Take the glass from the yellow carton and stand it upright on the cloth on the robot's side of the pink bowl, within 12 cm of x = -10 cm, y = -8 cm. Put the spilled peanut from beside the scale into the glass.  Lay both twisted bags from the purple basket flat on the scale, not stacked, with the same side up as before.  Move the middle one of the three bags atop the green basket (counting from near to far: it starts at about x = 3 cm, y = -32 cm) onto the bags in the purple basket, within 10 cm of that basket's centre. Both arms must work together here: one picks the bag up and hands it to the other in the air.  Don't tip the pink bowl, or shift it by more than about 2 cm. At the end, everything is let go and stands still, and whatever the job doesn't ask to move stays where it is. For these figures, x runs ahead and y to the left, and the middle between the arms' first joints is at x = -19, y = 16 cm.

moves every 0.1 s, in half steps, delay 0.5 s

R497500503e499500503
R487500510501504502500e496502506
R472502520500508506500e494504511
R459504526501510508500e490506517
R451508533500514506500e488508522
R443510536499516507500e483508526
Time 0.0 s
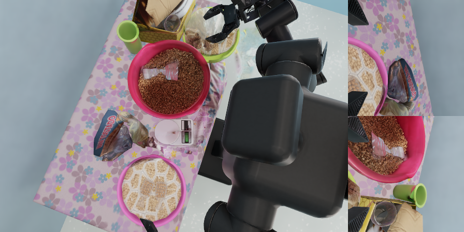C581 R533687374419558495494499600103e627666305 L459688165439559553566500575103e574669163

R440512539499518507500e480508530
R439518540500520504500e479508532
R439524540499522503500e478508535
R440528538500522500500e476508536
R445532535501522497500e476506536
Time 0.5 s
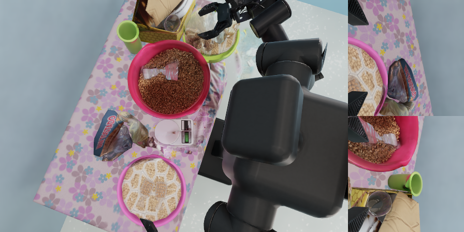C581 R524688381416554505505498600103e625668309 L459688165439559553566500575103e574669163

R452536530500522496500e476504536
R460540529501520491500e476504536
R467540524502518488500e474502537
R473536519502518488500e477500533
R481536516504516488500e480500530
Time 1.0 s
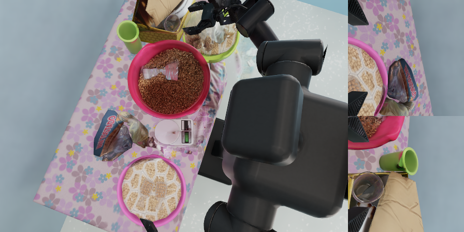C581 R510694393418553524527498596103e619669318 L459688165439559553566500575103e574669163

R486532514504514488500e480498525
R491528510504510488500e483498522
R495520509504508490500e486498519
R495514504503506492500e490498513
R496510502e494500507
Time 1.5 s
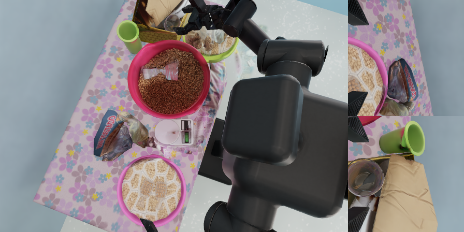C581 R503704401430559540545493589103e614670326 L459688165439559553566500575103e574669163

R496504500e497500503
hold
hold
hold
hold
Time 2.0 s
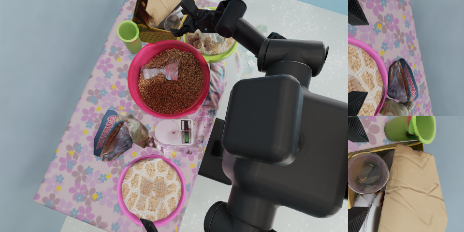C581 R502710404439563548552485584103e610670331 L459688165439559553566500575103e574669163

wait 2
L501504502495504498500e502492488
L506518509483514494500e508472460
L516538517468528489500e512444424
L533560532459542484500e510416399
L556582548457552479500e499394386
L583598561459558474500e483384388
L606604565467560472500e467386403
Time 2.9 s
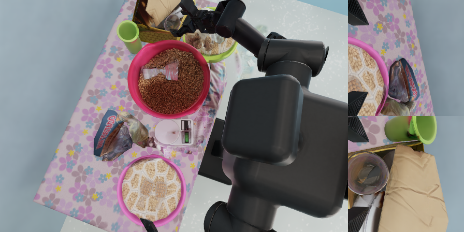C581 R501710404440564548551485584103e610670331 L459689166441561553567502574103e574667160

L619594559476556473500e458398422
L614576546483546474500e458420444
L581548530492528481500e469452467
L537520511497512493500e486478486
L512506502
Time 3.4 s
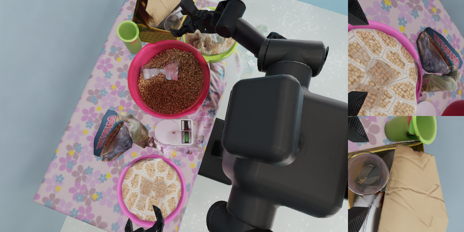C581 R501710404440563548551485584103e610670331 L470706176470584546591511539103e574646137

hold
hold
hold
R497508503 L500506504497508499465
R494516507497502497500 L499510507494516500465
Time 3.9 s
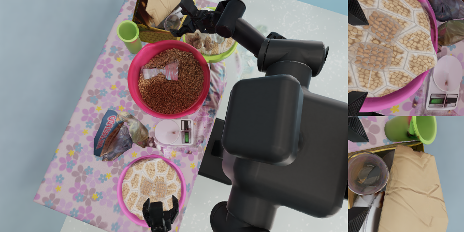C581 R501710404440563548551485584103e610670331 L488719185495591542599500512103e566632126

R494522507 L497510508494518500470
R490518506497500497500 L497510508493518499486
R493522505 L496512506493514499500
R492520507497500497500 L496514506496512500500
R495518504 L498514505496510500500
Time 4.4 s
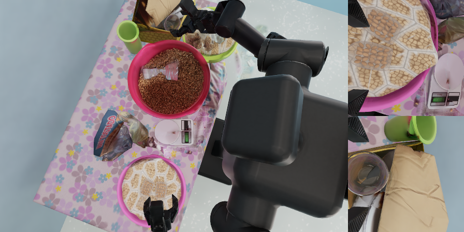C581 R501712405440564548552485584103e609670331 L489720185496591541600500509091e564631125

R495512504 L497514503496510502500
R496508502500498500460 L497514503498506501500
R498504501500498500460 L498516501497504499500
R500502500500500500464 L498516501
R502502499500500500480 L497516499
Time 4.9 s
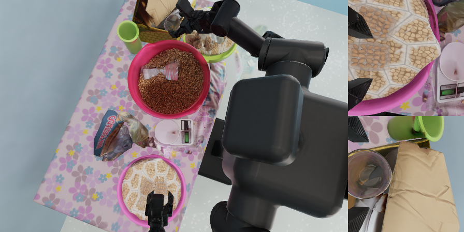C581 R499717406442567546552486584103e606670333 L488723187502593536600500495069e556630123

R502502499500500500484 L497516499
R502502499500500500484 L498516501
R505492496500500500484 L498514501
R508480493 L498512501
R509474490 L497508499501500502473
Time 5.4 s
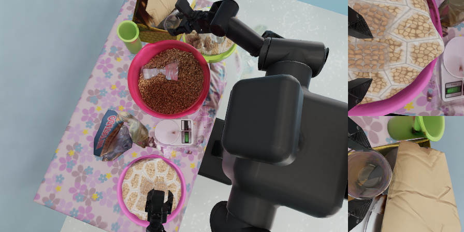C581 R498718407442567546551487585079e605670334 L488727187503594534600500491069e551630122

R509472490 L498504501501500502473
R508472493 L499502498500500500480
R508470493 L500502500499500498490
R509468494 L500502500499500498491
R509468494 L502502499500500500491
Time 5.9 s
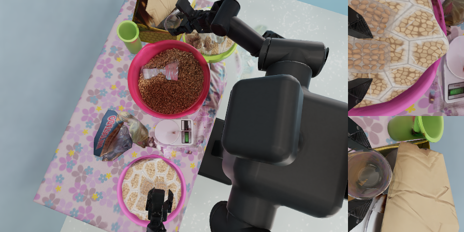C581 R499716406442567546551486585079e606670334 L488730187503594534600500491066e549631122

R509468496 L502490499
R509468494 L499478498
R509468494 L497472499
R509470494503496501490 L498472501500502500490
R509470496503490503490 L497472503498508501490
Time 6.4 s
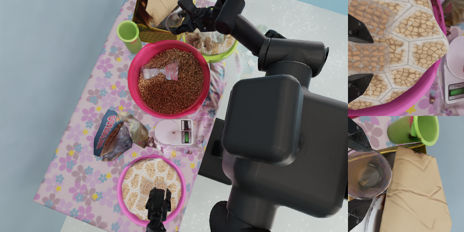C581 R501709403442567545551487585079e608670333 L488730187503594534600500490052e549631122

R511470495502486506490 L495472504496514502490
R516472496502480506490 L494474507494520502490
R520474496505474507490 L491474510493526503490
R523478497505470507490 L490474513491530504490
R527484498504466505490 L490474513491534504490
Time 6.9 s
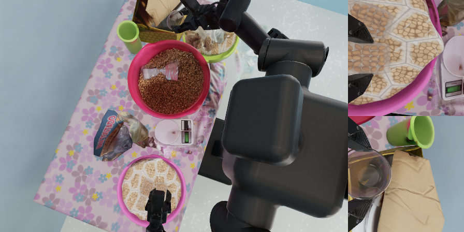C581 R503703400440567544549487586079e610668333 L488725187504594534599500489051e550630122

R528482499505466507490 L490474513491536504490
R528482499505468507490 L489474511489536505490
R519492503503482503490 L493484509493520503490
R509498507 L496494506498506501490
hold
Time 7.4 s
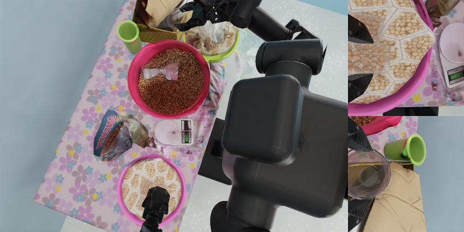C581 R505696397426561529528488595079e623659335 L487719189509596527595500468051e543627121

R501496502
R499496503
R499496503
R499496503
hold
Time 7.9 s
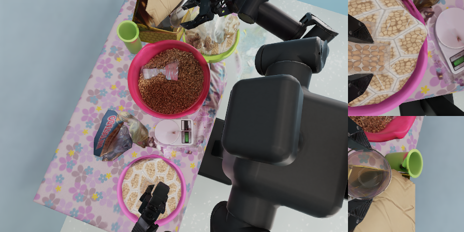C581 R509693397420557516511487599079e629652336 L486716191511597519588500452051e535624120

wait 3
R504500498e504498498
R514498497504496498490e512488497
R525496492507492495490e523476497
R537494485509490490490e533462497
R545490477512484487490e540448497
R550488469514478486490e544434497
R554490458515474483490e546420496
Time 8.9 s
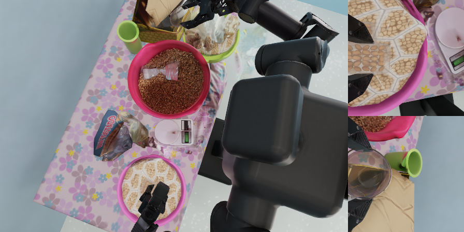C581 R509693397419557517511486598079e630652336 L485715191511597519587500451051e535624120

R556494447515470479490e542410498
R555496432514464475490e536402503
R554498420511458474490e526396507
R555502406510454472490e518390508
R558506399508452471490e507390512
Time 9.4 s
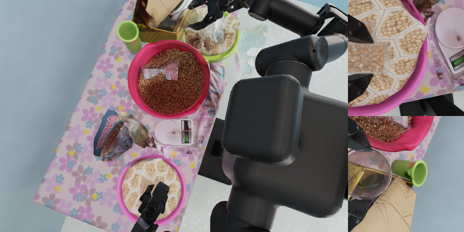C581 R518689393422561512497477597079e638641335 L485715191511597519587500451051e535624120

R560510387501450470490e495392515
R563512386498448468490e484396519
R565512385497448471490e476404521
R569512388493450473490e470414521
R573508393489454472490e466424523
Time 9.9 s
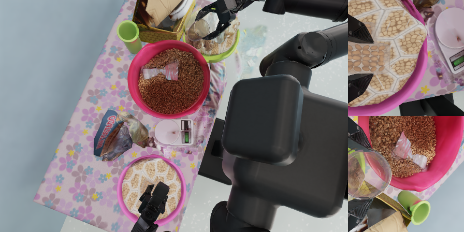C581 R532687371436577492454470584079e645614337 L485715191511597519587500451051e535624120

R569504405489460474490e463436521
R562502419489464479490e466448518
R555500432489470483490e470460517
R543498452493480488490e478470509
R525498472497488493490e487482505
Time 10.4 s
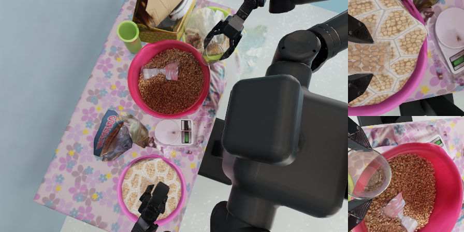C581 R547688342467588466416488553079e641591341 L485715191511597519587500451051e535624120

R511500489e494492502
R504500498
hold
hold
hold
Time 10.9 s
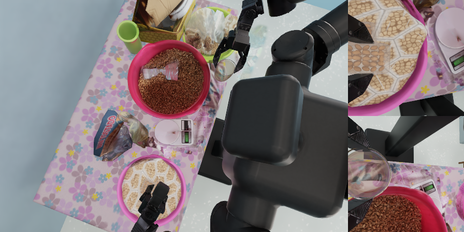C581 R560688325490588454404505529079e634580345 L485715191511597519587500451051e535624120

L499498503e496494500
L495496515503502501490e474480500
L493496535506506500490e447466502
L498496559509508496490e418460510
L508498588514510492490e397462523
L527502619519512488490e385476536
L547506643521510483490e382498550
